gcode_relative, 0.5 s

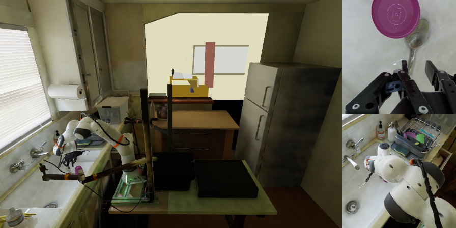R 627 -173 78, 8 3 -100, 53 84 7, 31. Camera -379 1182 1177, 2 -93 -37, -100 -2 0

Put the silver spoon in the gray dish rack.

G91 G1 X0.2 Y0.2 Z0.3 A0.0 B-0.1 C-0.2 S30.3
